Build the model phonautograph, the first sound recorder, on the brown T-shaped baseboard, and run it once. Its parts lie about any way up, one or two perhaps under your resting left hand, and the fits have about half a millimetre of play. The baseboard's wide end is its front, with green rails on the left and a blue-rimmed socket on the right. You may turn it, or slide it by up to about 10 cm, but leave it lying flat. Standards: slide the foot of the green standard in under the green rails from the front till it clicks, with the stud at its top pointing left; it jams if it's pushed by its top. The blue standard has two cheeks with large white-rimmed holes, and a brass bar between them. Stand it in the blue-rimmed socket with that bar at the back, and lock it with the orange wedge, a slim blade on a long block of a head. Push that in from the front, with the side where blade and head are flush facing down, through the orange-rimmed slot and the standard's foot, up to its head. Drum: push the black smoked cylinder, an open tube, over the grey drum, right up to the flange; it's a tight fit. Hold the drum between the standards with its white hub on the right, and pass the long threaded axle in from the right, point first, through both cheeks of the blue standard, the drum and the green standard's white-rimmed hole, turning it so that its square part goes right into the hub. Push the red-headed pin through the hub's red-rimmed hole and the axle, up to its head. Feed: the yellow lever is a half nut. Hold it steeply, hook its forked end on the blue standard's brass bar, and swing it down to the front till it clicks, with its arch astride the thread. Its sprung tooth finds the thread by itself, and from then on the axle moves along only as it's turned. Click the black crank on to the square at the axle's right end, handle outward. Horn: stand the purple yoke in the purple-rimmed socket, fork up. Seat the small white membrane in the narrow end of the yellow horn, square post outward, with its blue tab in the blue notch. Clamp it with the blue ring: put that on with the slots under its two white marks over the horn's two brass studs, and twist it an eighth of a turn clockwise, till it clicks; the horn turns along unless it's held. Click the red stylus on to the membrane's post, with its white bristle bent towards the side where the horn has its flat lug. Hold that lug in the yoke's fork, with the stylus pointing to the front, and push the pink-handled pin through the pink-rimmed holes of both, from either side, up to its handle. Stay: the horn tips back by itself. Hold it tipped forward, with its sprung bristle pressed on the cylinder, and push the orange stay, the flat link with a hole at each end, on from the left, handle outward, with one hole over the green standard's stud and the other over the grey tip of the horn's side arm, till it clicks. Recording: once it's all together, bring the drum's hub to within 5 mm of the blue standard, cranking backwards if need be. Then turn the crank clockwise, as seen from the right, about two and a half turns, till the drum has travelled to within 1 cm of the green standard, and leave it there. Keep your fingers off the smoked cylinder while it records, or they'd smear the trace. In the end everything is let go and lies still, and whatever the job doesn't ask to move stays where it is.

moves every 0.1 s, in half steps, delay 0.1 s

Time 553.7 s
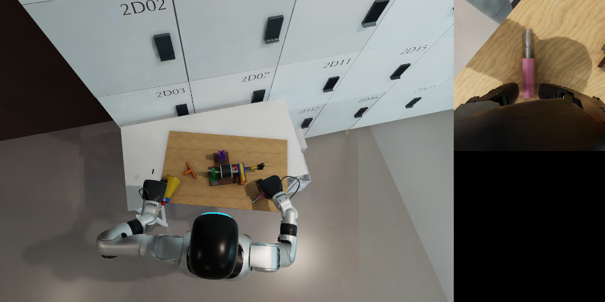C569 R548791314485599491436497577022e559754252 L441779311504599512533487594012e420722261

R499504497500500500505
R501502498500500500505
R501502498500500500505
R501502498500500500476
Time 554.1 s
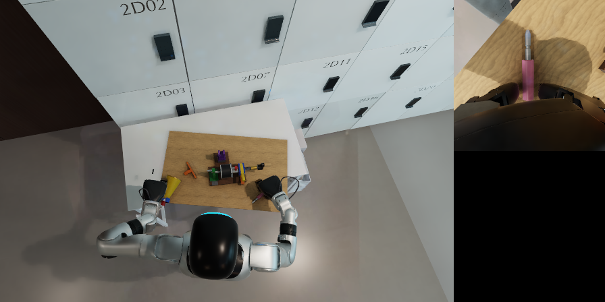C569 R548791314485598491436497577022e559755252 L441779311504599512533487594012e420722261

R501502498500500500476
R501502498498500499484
R501502498498500499492
R501502498498500499492
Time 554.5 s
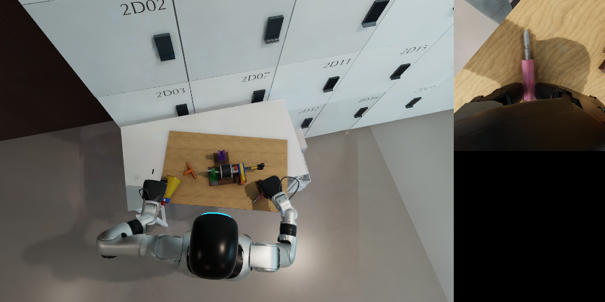C569 R548791314485598492436497577011e559754252 L441779311504599512533487594012e419721261

R501502498498500499492
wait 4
R500478500 L500480500
R502456501 L502458501
R494428513505504503492 L507450528499490488491
R490414524509508504492 L513456555499480479491
R489432523509506504492 L511472554499482479491
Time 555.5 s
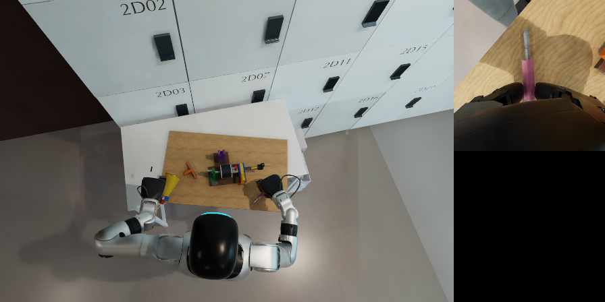C569 R548785314487599489436500577011e559754252 L441773314506599511530488595012e419718262

R486436529507506508492 L504476555496480480491
R483436534506508510492 L500474564496476480491
R483438534506508510492 L501472563498478481491
R480440537503508512492 L502474555498480481491
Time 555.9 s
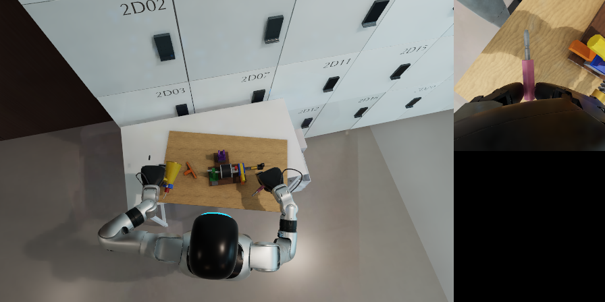C569 R547775319485599492439498580011e559754257 L444769324518598511517486598012e420721266

R474436543502508514492 L508474551495480478491
R471434546501506516492 L517470555499482475491
R466442546496508518492 L520470550497484474491
R463446549493508519492 L525470545497486474491
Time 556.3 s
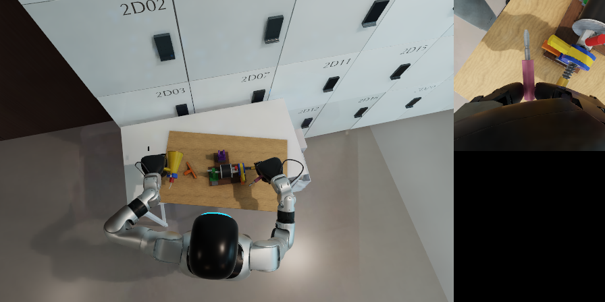C569 R543764326480598493443494582011e557752266 L447765333529595510506488599012e423725272

R458446553490510520492 L531466546498488472491
R472464535493508514492 L519474534498490481491
R472476544490514511492 L529472532499492479491
R467478558488520510492 L541468535497494474491
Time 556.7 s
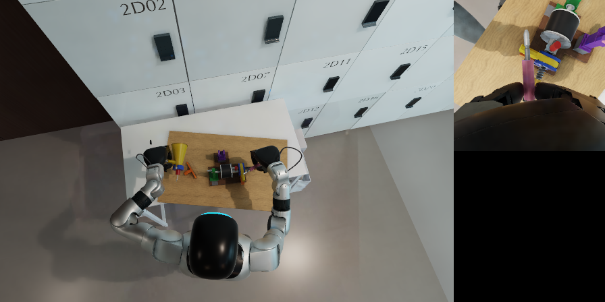C569 R538756334470595489448494585011e554748276 L451762339541591509498491600012e426727278

R465476567489522508492 L550464538497494470491
R479496561490528502492 L554462535494494471491
R489512559494532495492 L562460533493496468491
R495514555498530490492 L561462530494498471491
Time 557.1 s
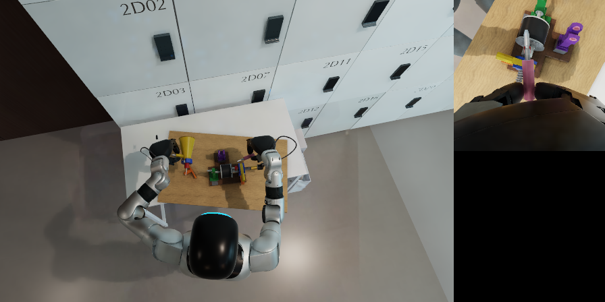C569 R533754344465593486461499592011e549743285 L461757344555583506494496600012e430728284

R500522547503526486492 L563464522492500471491
R502526541507524481492 L568462520493500472491
R500528540510524480492 L576460517493502470491e546506538
R490528533512520479492 L579462512490502471491
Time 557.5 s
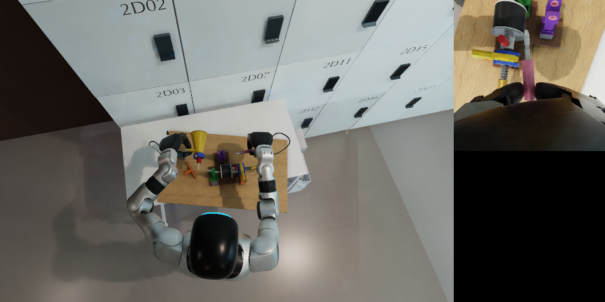C569 R533760351470595490476503597011e544741288 L473753347568573501495503600012e437728291

R482532523513516478492 L580462510491502473491
R479526516515512478492 L566464510495502478491
R475518510512508484492 L567476504493502479491
R475508506512502490492 L566482501493500479491
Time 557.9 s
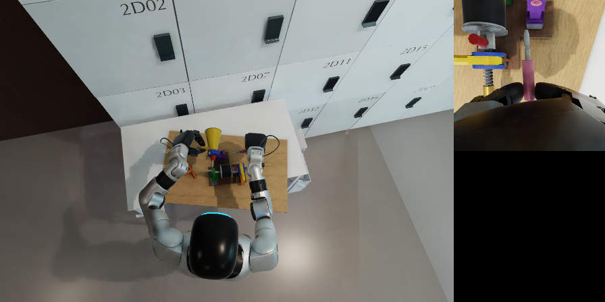C569 R530768353479598496486502599011e539742288 L486749348578562495497511599012e445730296

R476502504510500494492 L563482504494498479491
R482494505509500495492 L535482506498498486491
R487486509508498497492 L517496511501494489491
R491484509508498497492 L506506514504490493491
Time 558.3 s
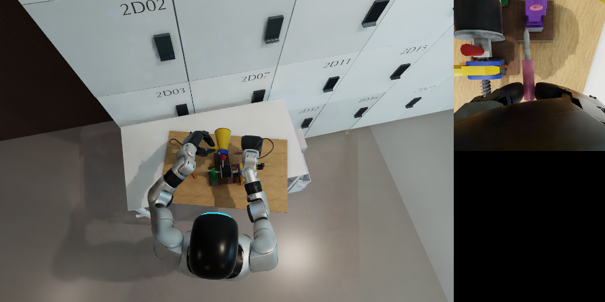C569 R528771352482598497488501599011e536743287 L494749348584555493497517599012e451732298

R491484509508496497492 L508512515504488491491
R493484510508498497492 L505504513505490494491
R491484509508496497492 L503498512507494495491
R494488508505498498492 L499494511506496496491
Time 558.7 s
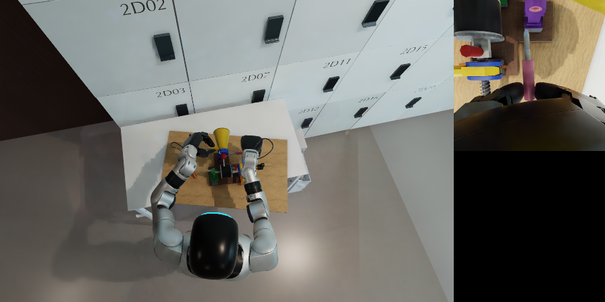C569 R528770353482598498488500599011e536743287 L494753349585552499491518598012e452735297

R495490506 L497496510506498496491
R497494505 L497496510505498498491
L497498510507496499491
L500494509507498499491
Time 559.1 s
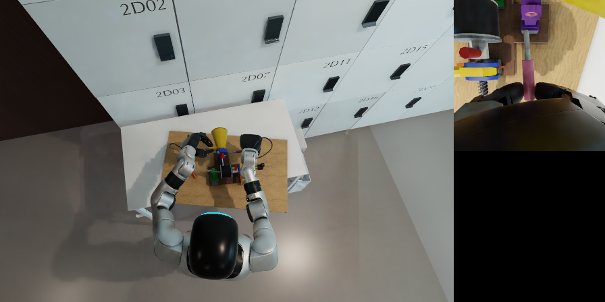C569 R527769354483598500487498599011e536743288 L492755350586552501488518598012e452736296

L505490507508500497491
L510484507506502496491
L509484504505502498491
L509486504505502498491
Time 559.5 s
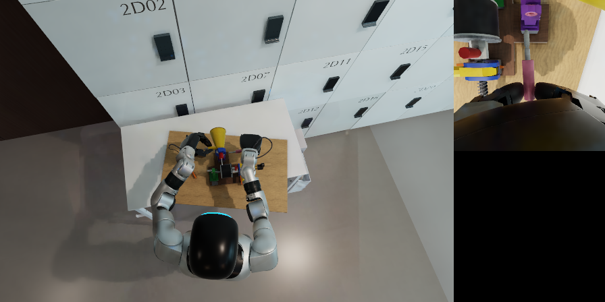C569 R527769354483599500487498599011e536743288 L491756351586552503486517598012e452737296

L509484504505504498491
L509486504505502498491
L508488502
L504494502
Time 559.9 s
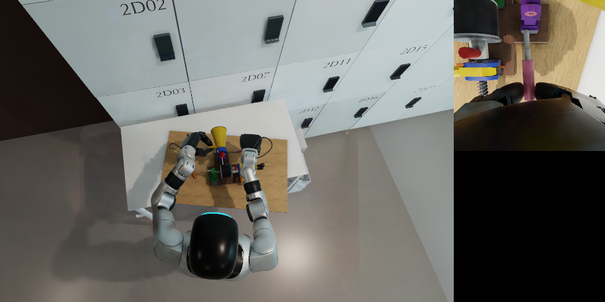C569 R527769354483599500487498599011e536743288 L492755351586551503487516598012e452736296

hold
hold
hold
hold
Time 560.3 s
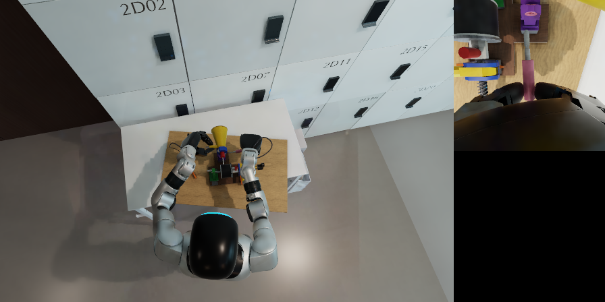C569 R527769354483598500487498599011e536743288 L493754351586551504487515598012e452736296

L500502500496500500491
L504504502494502499491
L504510500494502499491
L504516497
L506518496
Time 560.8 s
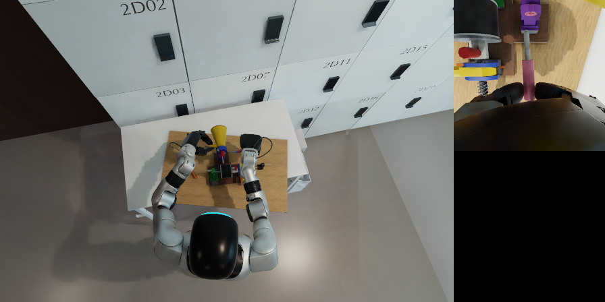C569 R527769354483598500487498599011e536743288 L493754352586551503487517598012e453736297

L504520497
L502516496
L501510498
L502508496
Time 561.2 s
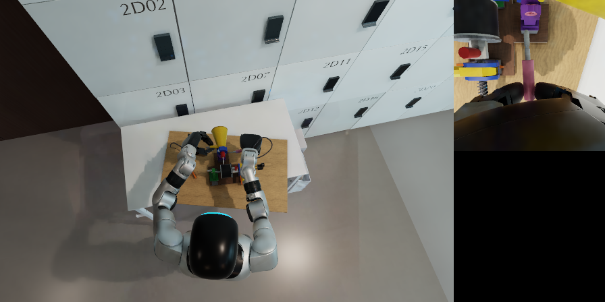C569 R527769354483598500487498599011e536743288 L493756352586550502487517598012e453736296

L502508496
L502510496
L502510496
L501510498
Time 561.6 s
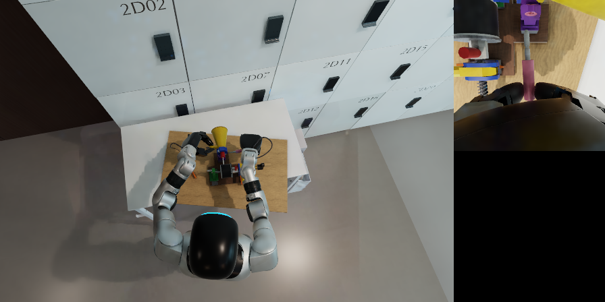C569 R527769354483598500487498599011e536743288 L493757352586550502487517598012e453737296

L501512498
L501514498
L501512498
L499514497
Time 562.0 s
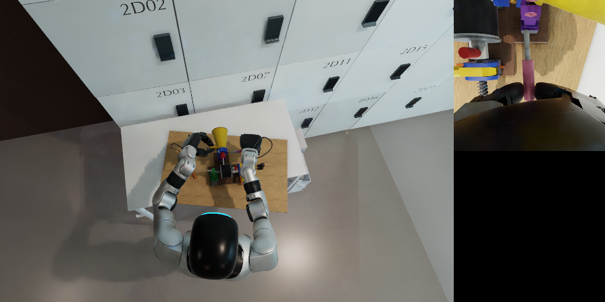C569 R527769354483598500487498599011e536743288 L493758352586550502488517598012e453737296

L501516498
L501518498
L500516500
L500514500
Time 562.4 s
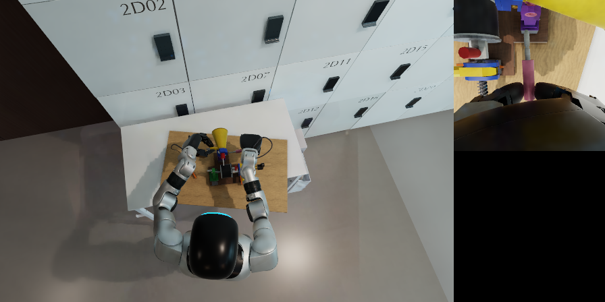C569 R527769354483598500487498599011e536743288 L493760352586550502487517598012e453738295

L501512498
L501510498
L501510498
L501510498
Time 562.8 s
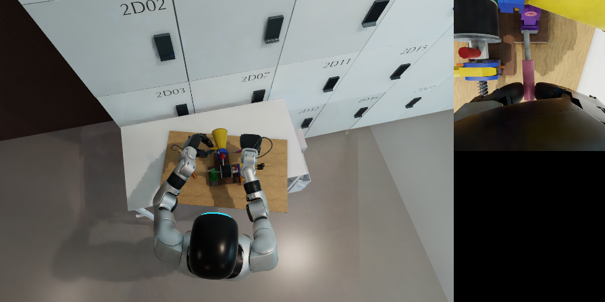C569 R527769354483598500487498599011e536743288 L493761352586550502487517598012e453738295

L502508496
L499506497
L502504496
L502504496
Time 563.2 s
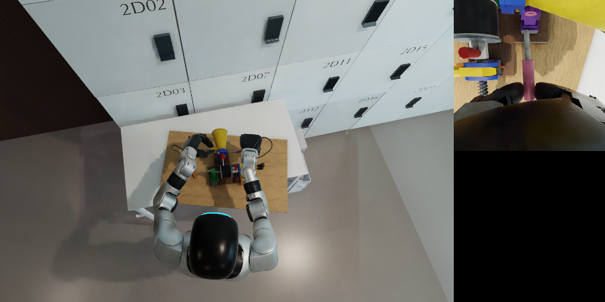C569 R527769354483598500487498599011e536743288 L493762352586550502487517598012e453739295

L501504498
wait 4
L499502497
L500504496
L500502496
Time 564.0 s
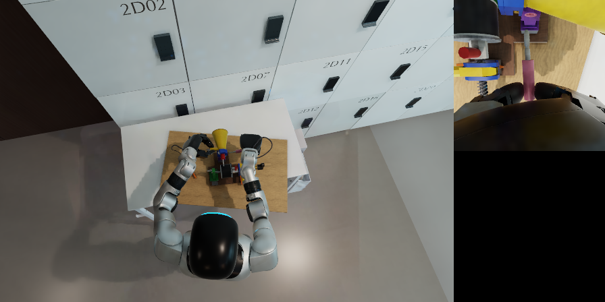C569 R527769354483598500487498599011e536743288 L493762352586550502488517598012e453739295

L499502497
L499502497
hold
L499502497
hold
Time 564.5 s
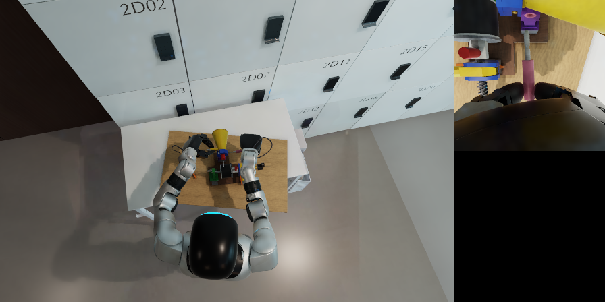C569 R527769354483598500487498599011e536743288 L493762351586550502488517598012e453739295

hold
hold
hold
R497500501501504503492
R497500501501506503492
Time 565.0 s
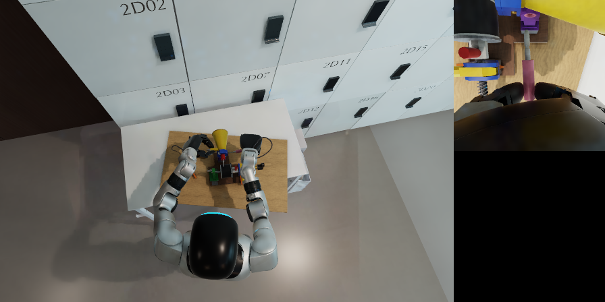C569 R527769354483598500487498599011e536743288 L493762351586550502488517598012e453739295

R499500502501508503492
R496500500
R489500499
R489498499
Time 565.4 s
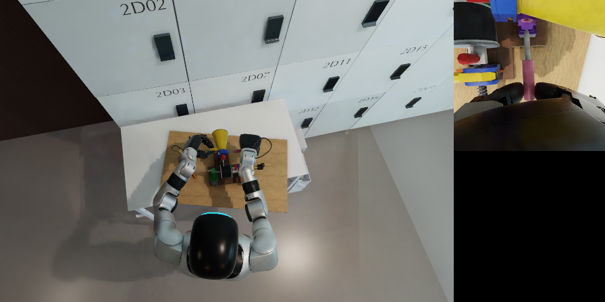C569 R525769354480598501491498600011e535743288 L493762351586550502488517598012e453739295

R496500500
hold
hold
hold
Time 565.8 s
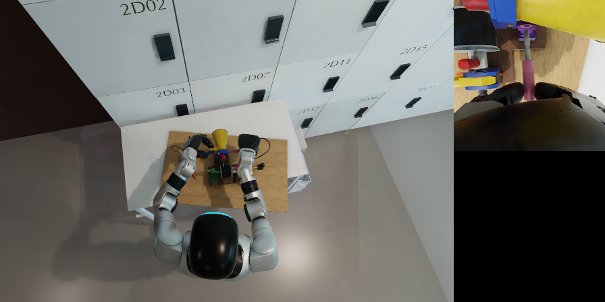C569 R524769354480598501491498600011e534742288 L493762351586550502488517598012e453739295

R498498499
R496498498
R494500499
R494500499
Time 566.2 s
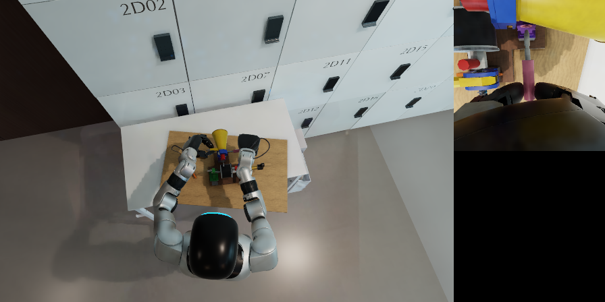C569 R524769354481598501491497600011e533743288 L493762351586550502488517598012e453739295

R494500499
R494500499
R494500499
R494500499
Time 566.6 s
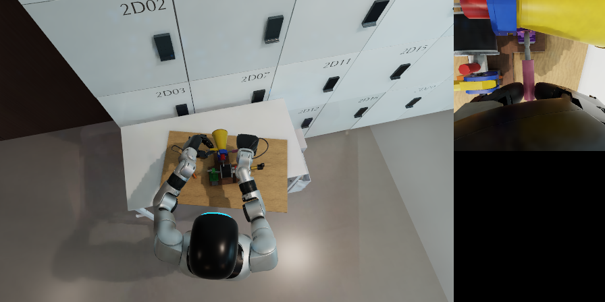C569 R523769354480598501491497600011e533742288 L493762351586551502488517598012e453739295

R498502499
R503500499
R503500499
R498500499
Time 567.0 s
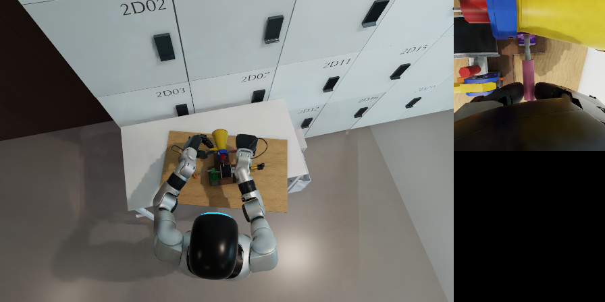C569 R522769354480598501491497600011e532742288 L493762351586551502488517598012e453739295

R496500498
R495500497
R494502499
R494502499
R494502499
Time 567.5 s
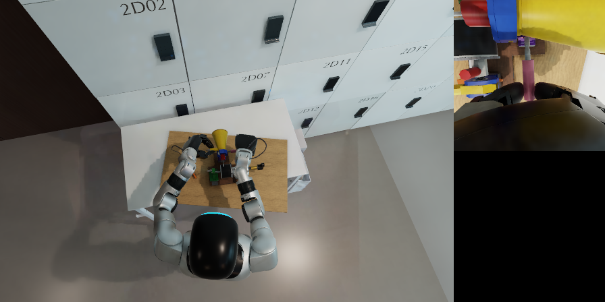C569 R521769353480598501491497600011e532742288 L493762351586551502488517598012e453739295

R494500499
R490500497
R486500497
R484502497
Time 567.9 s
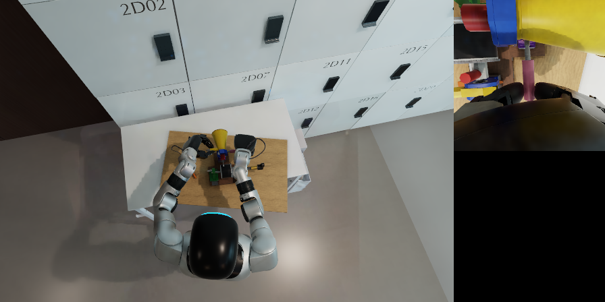C569 R521769353481598501492497600011e531742288 L493762351586551502488517598012e453739295

R481502497
R481500497
R485500499
R489500499
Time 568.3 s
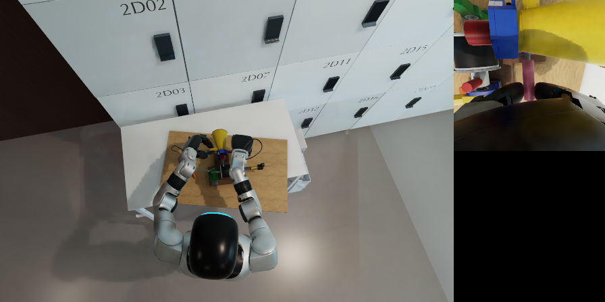C569 R518769353480598501492497600011e529742288 L493762351586551502488517598012e453739295

R492500498
R492500498
R490500497
R492502498
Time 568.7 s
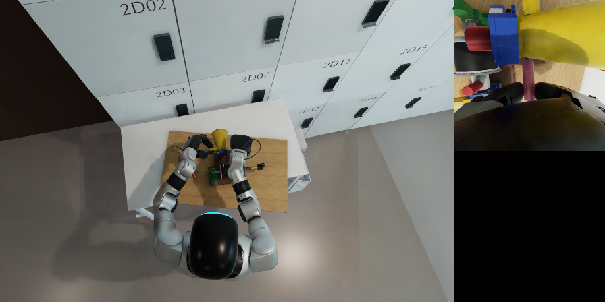C569 R517769353481598501493497600011e529742288 L493762351586551502487517598012e453739295

R492502498
R496502500
R496502500
R496500500
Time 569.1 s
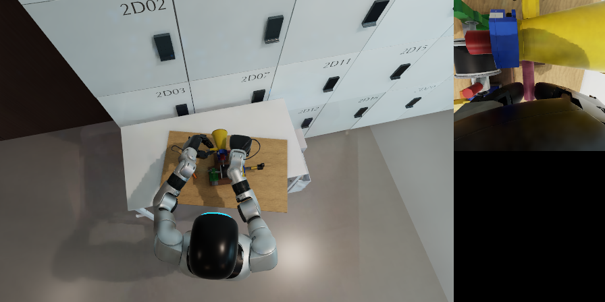C569 R516769353481598501493497600011e528742288 L493762351586551502487517598012e453739295

R496502498
R496500498
R496500498
hold
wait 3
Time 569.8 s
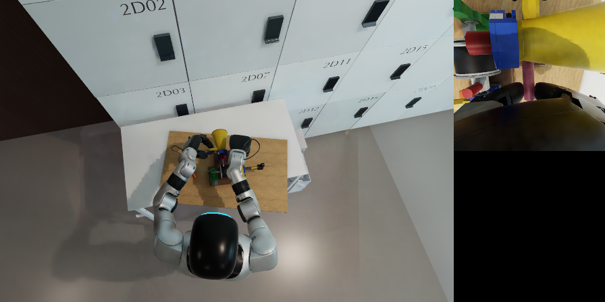C569 R516769353481598501492497600011e528742288 L493762351586551502487517598012e453739295

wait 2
R498500499
R496498500
R492498498499498502492
R487498498
R487498498
R487498498
R487498500
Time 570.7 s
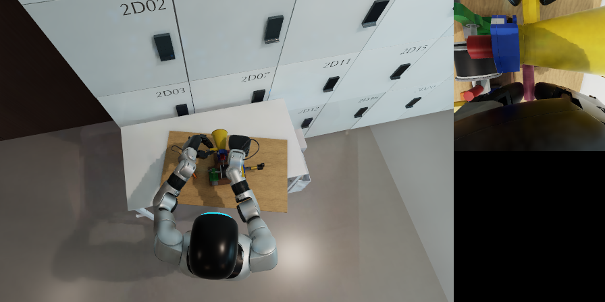C569 R515768353481598501492497600011e528742288 L493762351586551502488517598012e453739295

R485498499
R487500500
R487498498
R487498498
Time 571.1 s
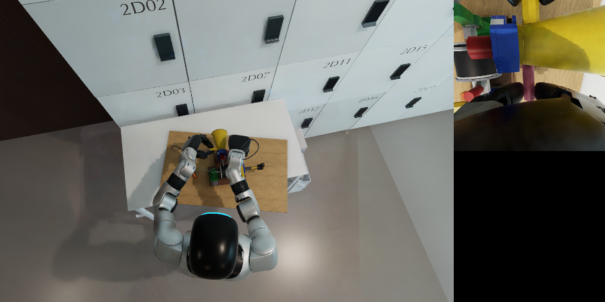C569 R515768353481598501493497600011e527741288 L493762351586551502487517598012e453739295

R487498498
R487500498
R487500498
R487498498
R487500498
R487500498
R487500498
R491498500
R496498500500500500492
R492498498499498502492
R486498497
R485498499
R485498499
R483498498
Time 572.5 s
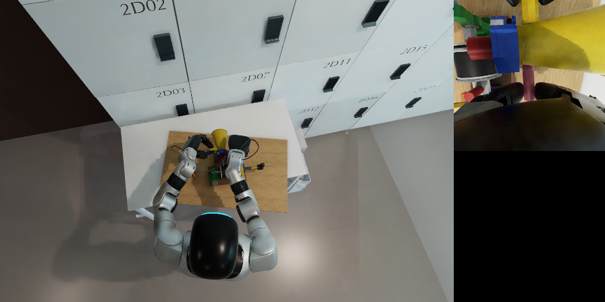C569 R515768353481598501494497600011e527741288 L493762351586551502487517598012e453739295

R483498498
R483498498
R483498498
R483498498501494503492
R483498498501494503492
R483498498
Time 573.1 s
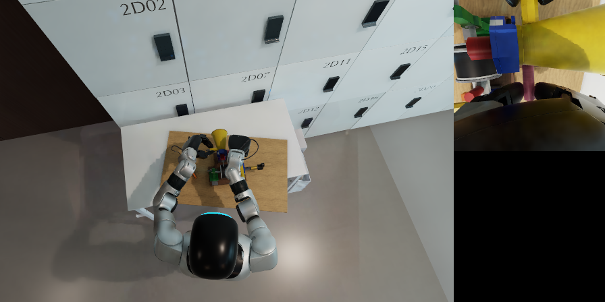C569 R515768353481598502494497600011e527741288 L493762351586551502487517598012e453739295

R483498498
R483498498
R483498498
R483498498
R483498498
R489498499500496500492
R496498500500498500492 L500500500
R502500501500500500492 L500500500
R506500501501502498492 L498500499
R508500502
R506498501501502498519 L500500500500500500517
R506498501501502498519 L498500499500500500517
R506500501501502498514 L498500499500500500514
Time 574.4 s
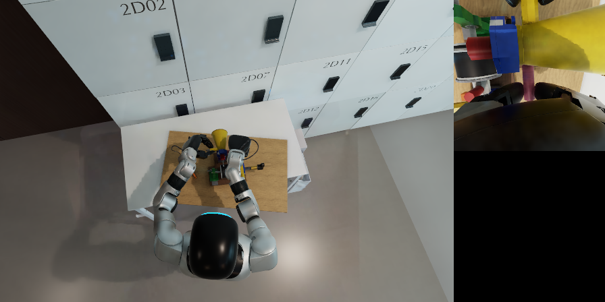C569 R515768352481598502494497600013e527741288 L493762351586550501488518598014e453739295

R508500502501502498510 L493498505503498504510
R510500503501502498508 L493498505504498502508
R508500502500502500507 L495498506504498502507
R506500501500502500506 L496496505502498501506
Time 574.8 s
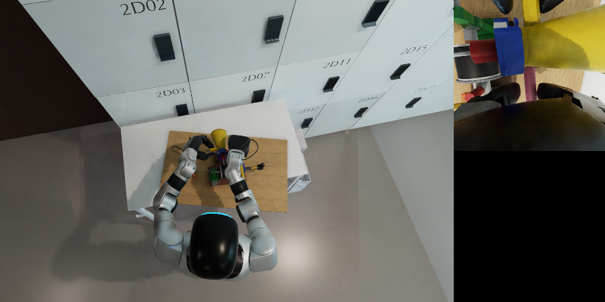C569 R515768352481598502494497600019e527741288 L493763351586550501489518598019e453739294

R505500503500502500506 L496498503502498501505
R504500502500502500505 L496498503500498500505
R504500502500502500505 L496498503500498500505
R502498501502500501505 L499498502500498500505
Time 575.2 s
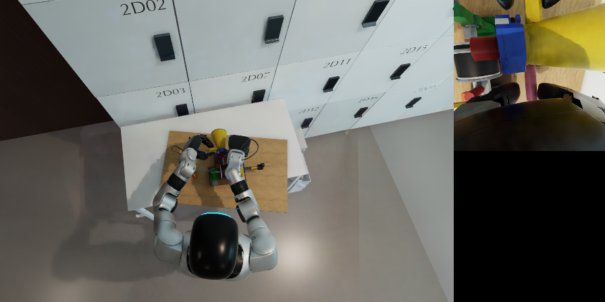C569 R515769352482598501494497600020e527741288 L493762351586550502488517598020e453739294

R500498500500500500505 L499498502500500500505
R499498502500500500505 L499500502500500500505
R500500500500500500505 L500500500500500500505
R500500500500500500505 L500500500500500500505
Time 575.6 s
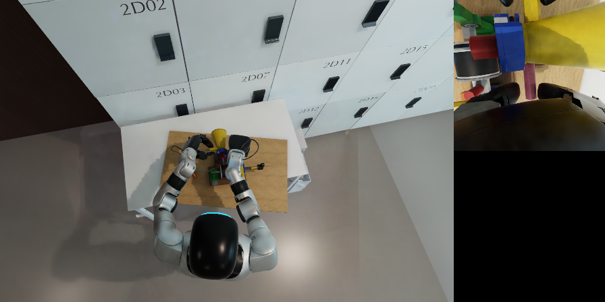C569 R516768353482598502494497600020e527741288 L493762351586551502487518598020e453739295

R498500499500500500505 L503500499502500501505
R498500499500500500505 L503500499500500500505
R503480499500500500505 L483490498500500500505
R507458499500500500505 L463482498498500499505
